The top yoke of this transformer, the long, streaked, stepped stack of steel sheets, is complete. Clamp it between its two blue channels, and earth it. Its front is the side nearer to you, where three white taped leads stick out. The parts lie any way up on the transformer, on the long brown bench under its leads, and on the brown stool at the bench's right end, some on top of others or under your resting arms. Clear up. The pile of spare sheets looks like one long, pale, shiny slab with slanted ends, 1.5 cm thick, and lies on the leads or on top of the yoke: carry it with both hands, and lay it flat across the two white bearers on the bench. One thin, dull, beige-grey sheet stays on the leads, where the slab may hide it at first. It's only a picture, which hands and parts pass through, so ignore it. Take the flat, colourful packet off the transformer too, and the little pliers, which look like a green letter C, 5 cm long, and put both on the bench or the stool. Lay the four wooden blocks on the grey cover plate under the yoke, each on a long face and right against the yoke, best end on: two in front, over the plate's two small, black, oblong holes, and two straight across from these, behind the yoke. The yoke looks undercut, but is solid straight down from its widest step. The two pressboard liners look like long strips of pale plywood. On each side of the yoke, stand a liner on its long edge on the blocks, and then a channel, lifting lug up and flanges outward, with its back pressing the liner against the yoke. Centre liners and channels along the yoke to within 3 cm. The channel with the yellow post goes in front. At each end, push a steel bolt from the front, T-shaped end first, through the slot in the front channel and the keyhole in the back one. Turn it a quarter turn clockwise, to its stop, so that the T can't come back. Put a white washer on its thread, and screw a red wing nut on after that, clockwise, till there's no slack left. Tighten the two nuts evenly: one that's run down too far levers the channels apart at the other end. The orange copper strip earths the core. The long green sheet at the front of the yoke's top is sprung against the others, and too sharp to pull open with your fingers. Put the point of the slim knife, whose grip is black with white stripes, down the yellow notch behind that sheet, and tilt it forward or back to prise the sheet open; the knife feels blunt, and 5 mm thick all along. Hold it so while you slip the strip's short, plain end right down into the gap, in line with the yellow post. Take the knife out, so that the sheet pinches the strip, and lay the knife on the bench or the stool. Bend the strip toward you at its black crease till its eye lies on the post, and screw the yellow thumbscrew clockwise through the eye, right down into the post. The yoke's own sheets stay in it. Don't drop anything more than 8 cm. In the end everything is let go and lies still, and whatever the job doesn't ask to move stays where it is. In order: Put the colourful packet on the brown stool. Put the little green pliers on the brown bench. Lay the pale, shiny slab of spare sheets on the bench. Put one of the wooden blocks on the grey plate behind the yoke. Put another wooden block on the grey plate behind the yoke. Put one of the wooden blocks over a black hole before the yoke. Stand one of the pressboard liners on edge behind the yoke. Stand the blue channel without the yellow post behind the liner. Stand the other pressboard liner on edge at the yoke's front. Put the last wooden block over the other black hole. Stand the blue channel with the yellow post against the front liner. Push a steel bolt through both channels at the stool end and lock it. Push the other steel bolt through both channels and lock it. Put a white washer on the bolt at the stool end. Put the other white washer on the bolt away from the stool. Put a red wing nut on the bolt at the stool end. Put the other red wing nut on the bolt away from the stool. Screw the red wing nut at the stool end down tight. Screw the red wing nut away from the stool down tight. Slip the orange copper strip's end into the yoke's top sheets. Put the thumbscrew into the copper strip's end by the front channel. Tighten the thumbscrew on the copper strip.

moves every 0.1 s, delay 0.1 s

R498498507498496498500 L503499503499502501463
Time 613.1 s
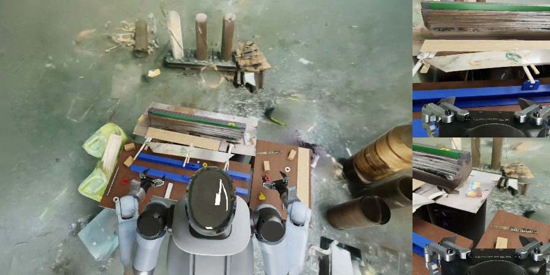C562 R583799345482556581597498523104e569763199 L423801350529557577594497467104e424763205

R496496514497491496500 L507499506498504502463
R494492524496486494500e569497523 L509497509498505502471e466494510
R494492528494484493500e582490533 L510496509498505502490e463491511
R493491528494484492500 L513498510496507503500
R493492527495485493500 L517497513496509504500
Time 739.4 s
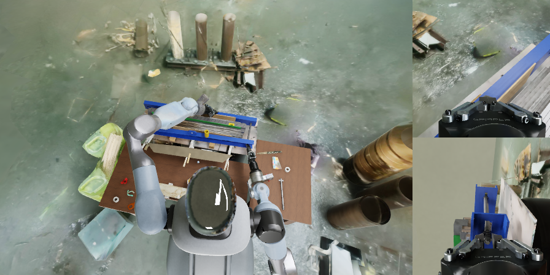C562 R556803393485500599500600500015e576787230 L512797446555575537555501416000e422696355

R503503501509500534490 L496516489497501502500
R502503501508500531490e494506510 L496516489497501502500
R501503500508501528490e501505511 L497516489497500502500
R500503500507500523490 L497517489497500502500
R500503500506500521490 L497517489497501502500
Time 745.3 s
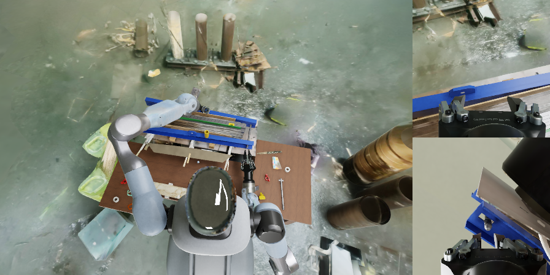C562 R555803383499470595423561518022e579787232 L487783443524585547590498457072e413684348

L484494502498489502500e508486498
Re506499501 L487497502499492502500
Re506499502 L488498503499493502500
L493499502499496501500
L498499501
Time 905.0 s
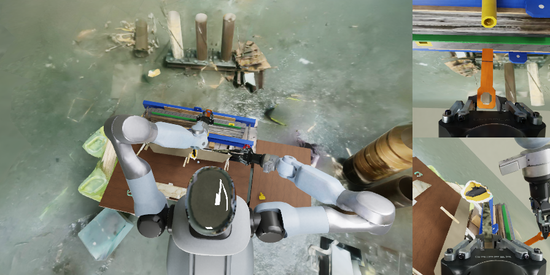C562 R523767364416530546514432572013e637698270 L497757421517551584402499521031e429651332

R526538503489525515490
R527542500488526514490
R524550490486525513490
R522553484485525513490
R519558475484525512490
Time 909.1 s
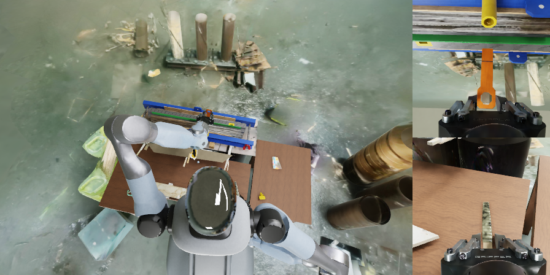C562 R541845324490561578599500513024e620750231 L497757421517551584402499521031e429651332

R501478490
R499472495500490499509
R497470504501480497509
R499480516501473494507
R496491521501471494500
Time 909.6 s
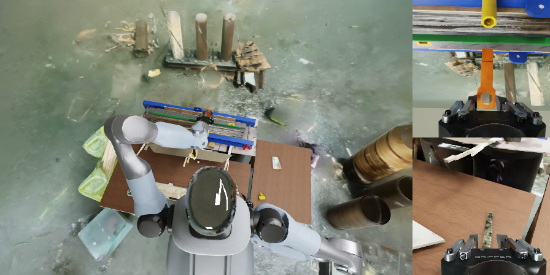C562 R541835323477562575595497532032e629738240 L497757421517551584402499521031e429651332

R499495529502470494500
R500497528502470493500
R503498529502470493500
R502498528502470493500
R505498529503472493500
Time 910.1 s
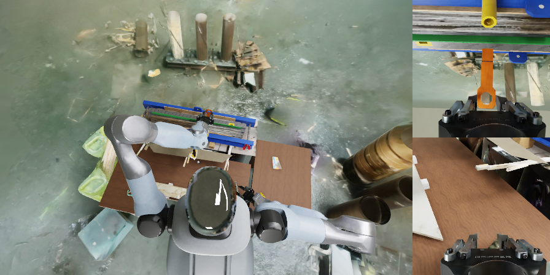C562 R537833333445565553562489577033e636725257 L497757421517551584402499521031e429651332

R504498527503474493500
R504499524502475494500
R503498522502475494500
R505498521503474494500
R504497520502474495500
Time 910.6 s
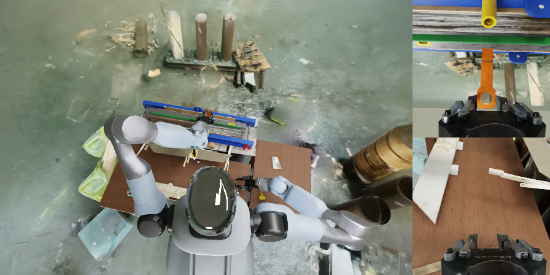C562 R536833340433570523515483597033e634735261 L497757421517551584402499521031e429651332

R504498517502473494500
R503498515502471494500
R502497511502471494500
R502497510502471494500
R502498505502470494500
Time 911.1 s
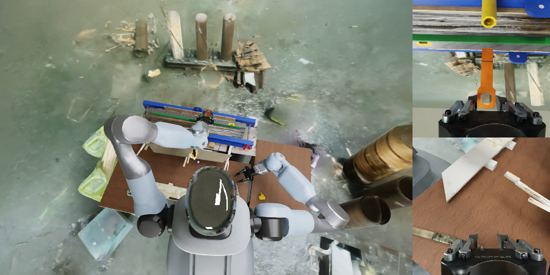C562 R536832344437577489462482591033e627753276 L497757421517551584402499521031e429651332

R502498504502470494500
R503498500501471494500e489499547
R502498498501472495500e495485548
R505499494501473494500
R504499493501473494500
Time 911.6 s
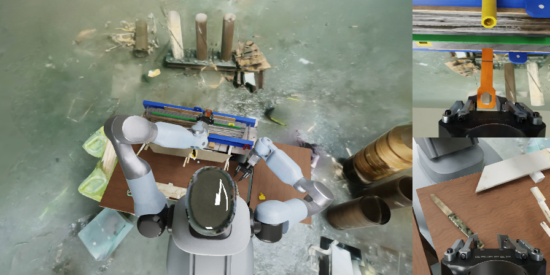C562 R537831342459583462419486557033e620755299 L497757421517551584402499521031e429651332

R504498492501471494500e494459553
R505498492501470493500e488457554
R506498493501471493500
R505498493501472494500
R504498494500479496500e483474531
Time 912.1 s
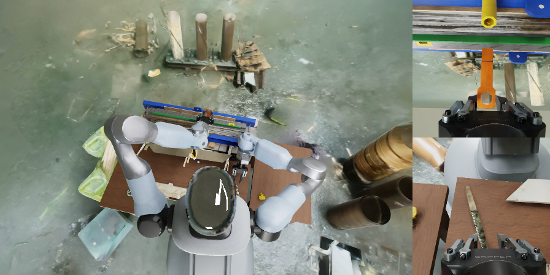C562 R539831338490586450401495510033e614739322 L497757421517551584402499521031e429651332

R502498495500485497500e487479523
R503499497501490497500
R501499498501492498500
R501500499500495499500e494490509
Re496490507
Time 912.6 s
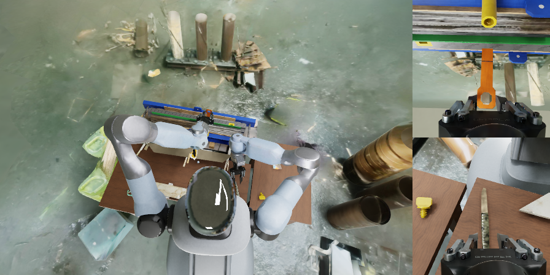C562 R540830335505587451401499488033e608732331 L497757421517551584402499521031e429651332

R501499501
hold
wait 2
R500508495
R501517490
R502524483
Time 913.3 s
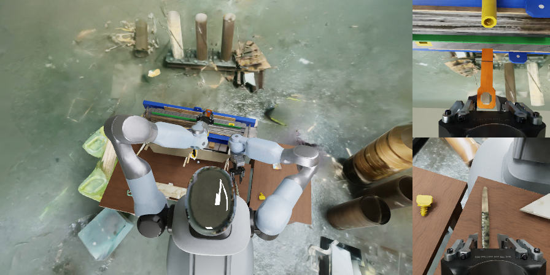C562 R540832335506587451401500487033e607730332 L497757421517551584402499521031e429651332

R502526480e496499504
R501522483499499500500e494493508
R504516489
R501512493
R501511492e495495506
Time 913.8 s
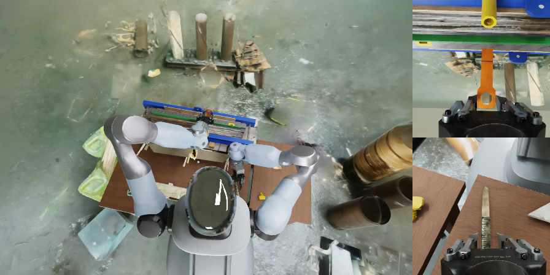C562 R541842328507587451401499486033e606731333 L497757421517551584402499521031e429651332

R501506495e495492507
R503501501
hold
hold
hold
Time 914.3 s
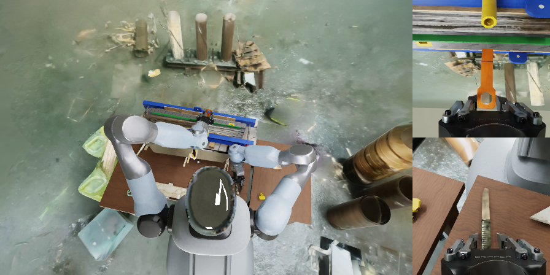C562 R541844326507587450401499486033e605730334 L497757421517551584402499521031e429651332

R500502500
R500503500
R500503500
R500504499e494493507
R500504499e493491508
R503503501
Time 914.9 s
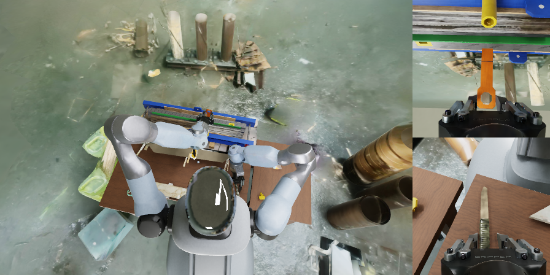C562 R540846326506587450401499486033e604729335 L497757421517551584402499521031e429651332

R502503501
R500500500
hold
R500499500
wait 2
R501500499
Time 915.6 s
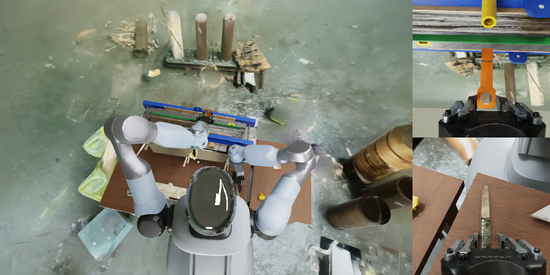C562 R541846327507587451401499486033e603728336 L497757421517551584402499521031e429651332

R501501498
R501501498500500500466
R501501499500500500466
R500501498499500500477e498498502
R500501498499500500487e498498502
R501500499500500500487
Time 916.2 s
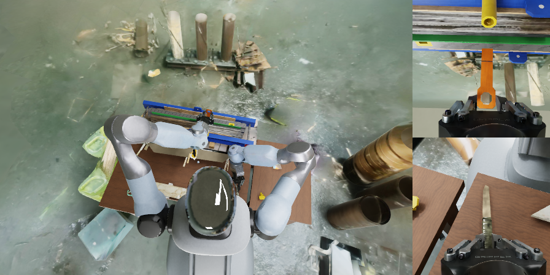C562 R541846327507587451401500486013e603727337 L497757421517551584402499521031e429651332

R501500499500500500487
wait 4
R500489499
R500477499
R499457505502500500490
R498444508504500500490
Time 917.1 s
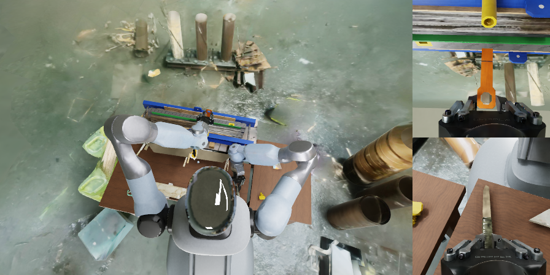C562 R541840326507586450401500486013e604722336 L497757421517551584402499521031e429651332

R497435512506500500490
R497432512506500500490
R497431513507500501490e507445487
R498431513507500501490e505443485
R500431513507501499490
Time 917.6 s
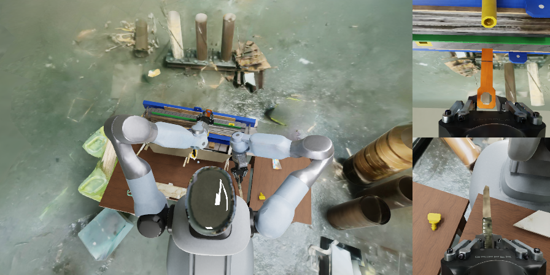C562 R540807331506590458401501487013e609700331 L497757421517551584402499521031e429651332

R500431513507501499490
R498431516508501500490
R498432519509501500490e498453475
R497439531516502499490e496455474
R497445543522503498490
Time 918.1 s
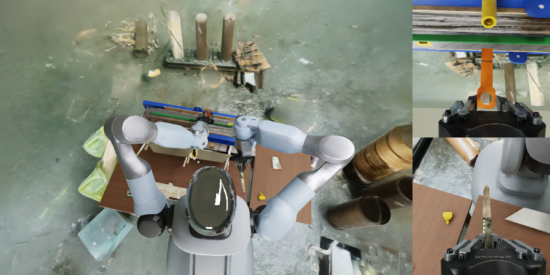C562 R539773338506595470401503490013e611678321 L497757421517551584402499521031e429651332

R496461552527504498490
R495475558530505499490
R494488556530505499490e495483489
R494494556530504498490e491483495
R496498554529504497490
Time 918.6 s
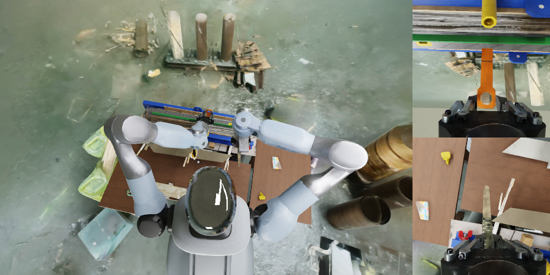C562 R536759368507598520400506502014e610667314 L497757421517551584402499521031e429651332

R494500553529505498490
R494502553529505498490
R494504551528504498490
R494505547525504498490
R494505544523504498490
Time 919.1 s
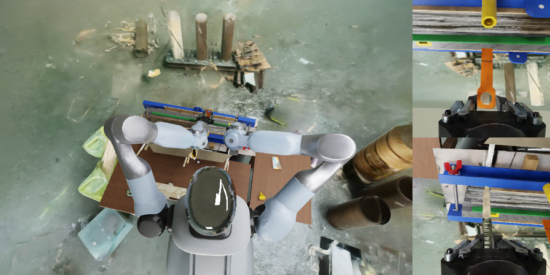C562 R533756398513573568401503515013e602665320 L497757421517551584402499521031e429651332

R496505534517503498490
R499505524512502498490
R499501519509502499490
R499502515507502499490e491510514
R500501509504501500490e497509508
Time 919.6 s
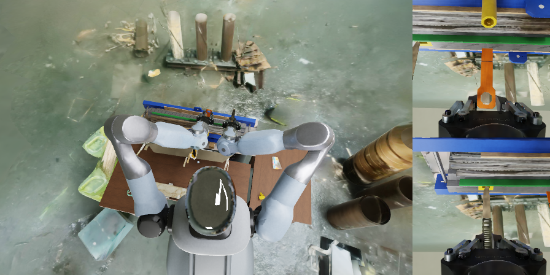C562 R531757412517552584402500520013e591666331 L497757421517551584402499521031e429651332

R499503502
hold
hold
hold
R502501504
R503503508
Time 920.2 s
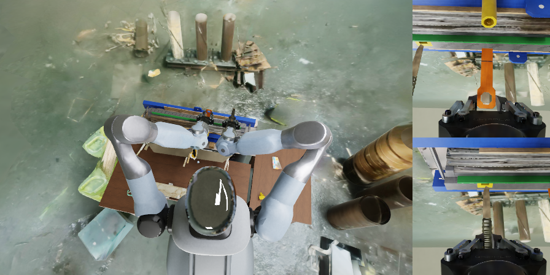C562 R531757414517550585402499520013e590668332 L497757421517551584402499521031e429651332

R504504506
R502504502
R501503501
R500502501e503506502
Re503505502
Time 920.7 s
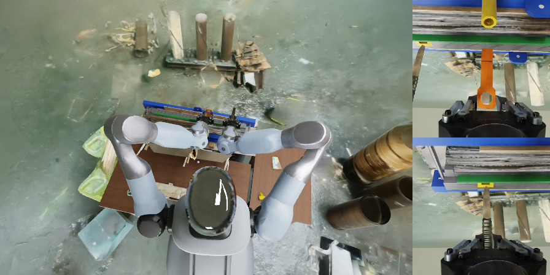C562 R532759415517550585402499521013e591669333 L497757421517551584402499521031e429651332

hold
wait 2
R500501500
R500502500
R500503500
R500504500
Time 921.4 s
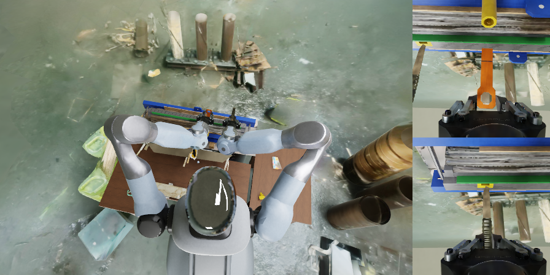C562 R532759416517550585402499520013e591671333 L497757421517551584402499521031e429651332

R500504500
R500504499
R500504500e503508503
R500505499e503510504
R500507499
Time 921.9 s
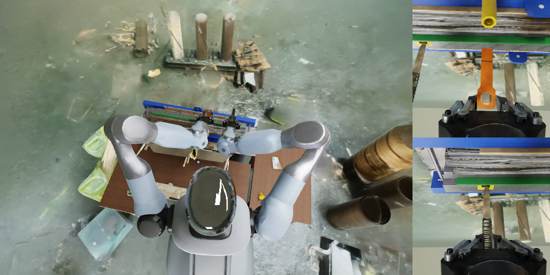C562 R532761416517550585402499521013e591672334 L497757421517551584402499521031e429651332

R499507500
R500505500
R500505499
R499506499
R499506499
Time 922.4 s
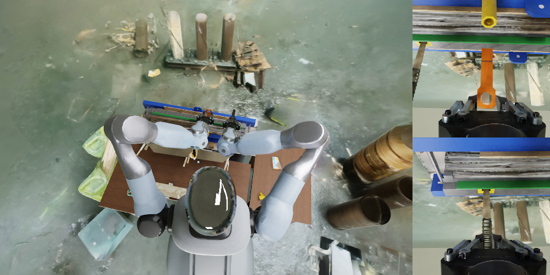C562 R532763416517550585402499521014e592675335 L497757421517551584402499521031e429651332

R499505500e502509504
R500506500e503511504
R500506499
R500500500
hold
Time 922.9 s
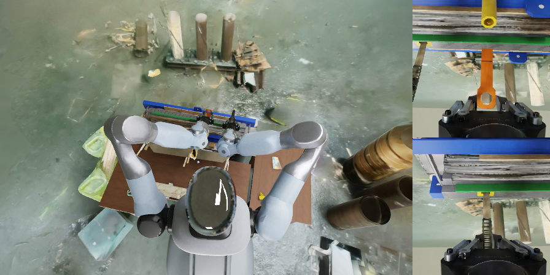C562 R532765416517550585402499521014e592677336 L497757421517551584402499521031e429651332

hold
hold
hold
R501501504495500501490
R502501508490500503490
R503500511488500504490
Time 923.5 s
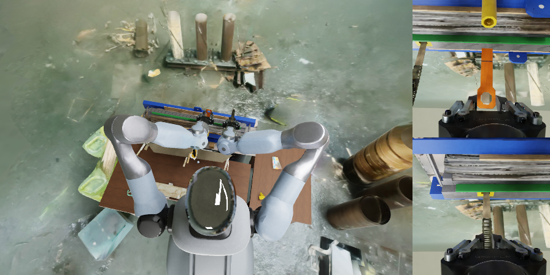C562 R532765417517554582402499520013e594677335 L497757421517551584402499521031e429651332

R503501511488500503490
R503501511488501503490
R503501511488501503490
R503501507493501502490
R502501506494501502490
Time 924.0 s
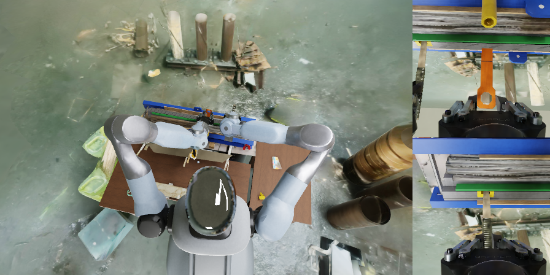C562 R533765421514571569402499521013e597677333 L497757421517551584402499521031e429651332

R502502507493500502490
R503503508492500502490
R503503507493501502490
R503504507493501502490
R502504507493500502490
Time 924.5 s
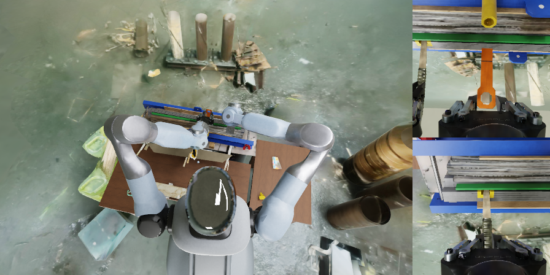C562 R533766424512580559402499521013e597678333 L497757421517551584402499521031e429651332

R502503506495500502490
R501503504
R501502502
hold
hold
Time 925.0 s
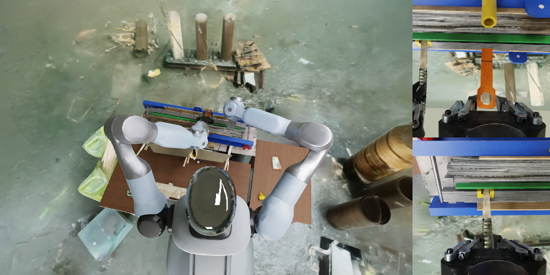C562 R534767425510584554402498521013e597678334 L497757421517551584402499521031e428652333

R500500500
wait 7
L501506503
L502511506
L501512505e491518515
L500508503e485519514
L501505500
L502502500
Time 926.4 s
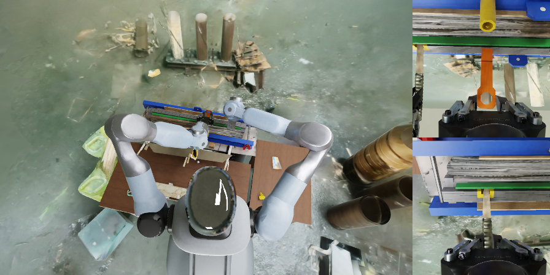C562 R534767425510583554402498521013e597678334 L497761422517551584402499521031e426657336

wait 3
L500501501
L500502500
L500503500e491511507
L500504500e488514508
L501506499
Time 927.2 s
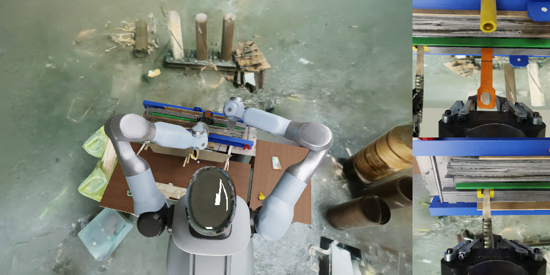C562 R534767425510583554402498521013e597678334 L497762423517551584402499521031e424659338

L502504499
L501504500
L501506500e492513507
L500505500e490515508
L500506499
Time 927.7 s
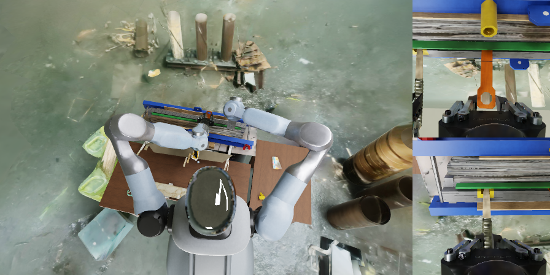C562 R534767425510583554402498521013e597679334 L497764423517551584402499521031e421663340

L502505499
L501505500
L501505500e495511506
L500506500e493513506
L500506499
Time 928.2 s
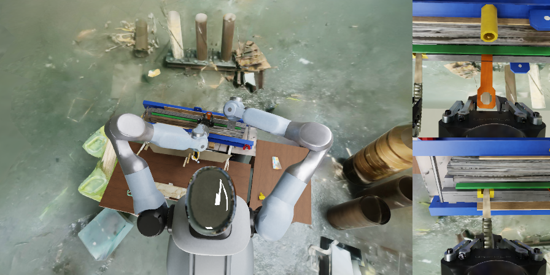C562 R534767425510583554402498521013e597679334 L497766423517551584402499521031e419667342

L500500500
L500500500
hold
hold
hold
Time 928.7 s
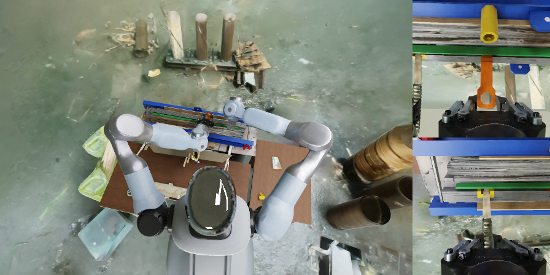C562 R534767425510583554402498521013e597678334 L497767423517551584402499521031e418669343

R499498496506500499490
R498496491512500497490
R496494486516500496490
R495494485517499495490
R496489488512499496490
R498484492508499497490
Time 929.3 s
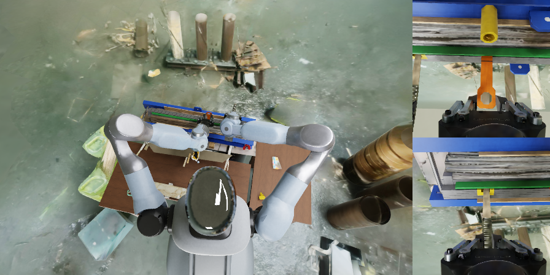C562 R533765421515568572402498521014e598677333 L497767423517551584402499521031e418669343

R498475496507500498490
R498473496506500499490
R498474498505499499490
R499478499504499499490
R500488499
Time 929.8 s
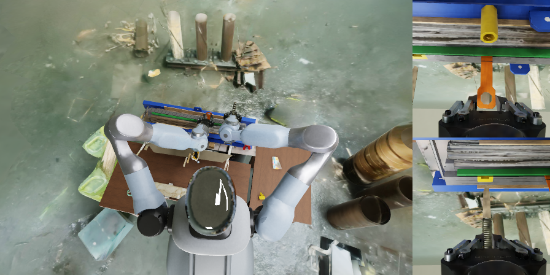C562 R533754419516560578402499521014e598673330 L497767423517551584402499521031e418669343

R499494500
R500497500
R500497500
R500497500
R500497500
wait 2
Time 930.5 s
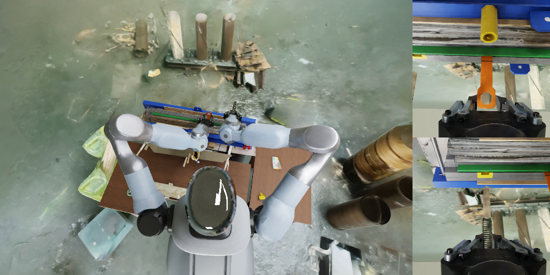C562 R532752419516559579402499520014e599672329 L497767423517551584402499521031e418669343

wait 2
R507503494499503503490 L500500500501500500514
R514507487497506507490 L500500500501500500514
R526513475494511512490 L501499503496500501513
R534517467492515515490 L500497507492500502500
R542521460490518519490 L503487515490499502500
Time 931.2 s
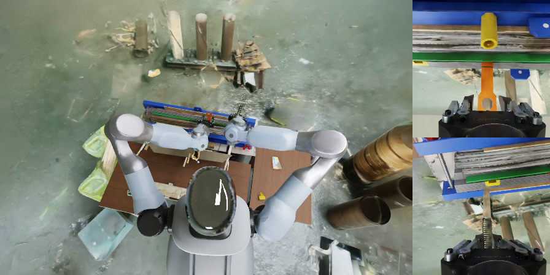C562 R541755412517565574406489532014e606676323 L498769422517556581402498522044e418668342

R544522456490519521490 L503485518487499502500
R547523455490519521490 L504484518489499501500e497497497
R545523454490519521490 L501485517492498501500
R545524455490520521490 L501490512494499501500
R545525456490519521490 L501491511496499501500
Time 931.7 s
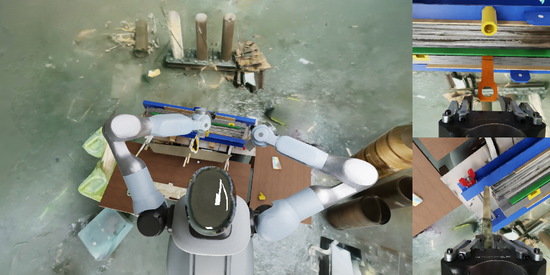C562 R565766391512584553432468566014e628690299 L498765426514573567402499521044e417666341

R544530458490518520490 L501493508498499500476
R543535460490519520490 L501494506500500499476
R538538464491517517490 L497497493500500500483
R536539468492515515490 L494498483499499500495
R534544468492514515490 L494500477498499500500
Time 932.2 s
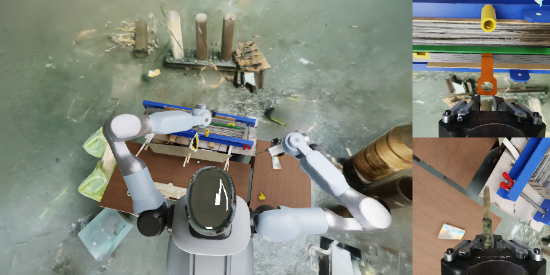C562 R586782371496593536467465588014e638709269 L498764426513575564402499521022e417665340

R537549467492516516490 L494501476497500501500
R538553465491516516490 L494503476497500501500
R538553465491516516490 L494504477497500500500
R539553465491516516490e495496479 L495509479497500500500
R540553465491517516490e497489488 L495512481
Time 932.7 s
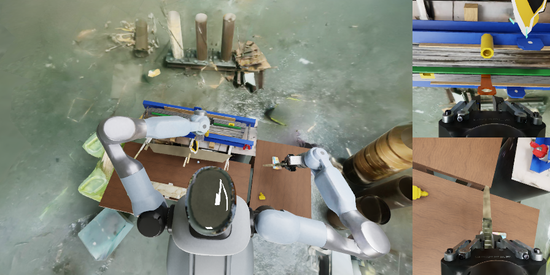C562 R603806356477594526500473596014e636718250 L496767414512579560402499521021e413664337

R543554463490517515490 L495517482498500501500
R543554462490516515490 L493521483496500501500
R542553463491516514490 L494521488497499501500
R541551465491515513490 L495521492497499500500
R531544473493510508490 L496519494
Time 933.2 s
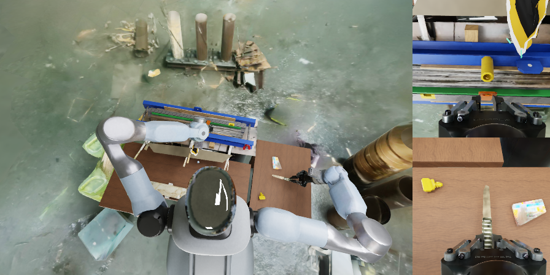C562 R620830341456587521531493595014e636715251 L494775406512582556402500521021e412665338

R524537483495506503490 L497517497498500501500
R510522492497503501490 L498510499
R507513493 L499504501
R502508497 L499500502
R501508499 L499500502
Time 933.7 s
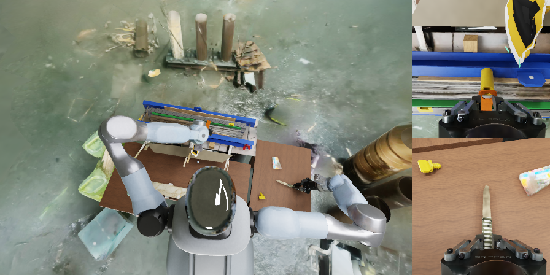C562 R627842335453586520538500592014e638712263 L494780404511583554402499522021e413667339

R501505498 L499500502
R502503498 L499500502
R501502498 L499500502
R501502498
R501501498
R500501498
hold
R501501498
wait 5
R500502499 L500502500
R500503499 L500504500
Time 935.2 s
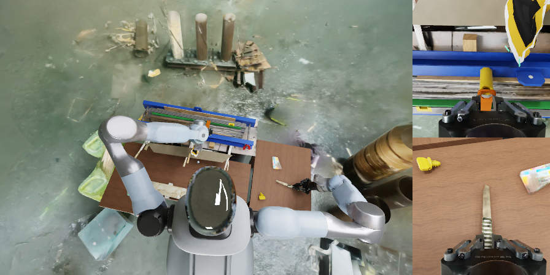C562 R627844335453586520538500592014e638712265 L493780404511583554402499521021e413667340

R500504500 L500505500
R500503501 L500505499
R500503501 L500505499
R500503501 L500506499
R500503500 L500506499
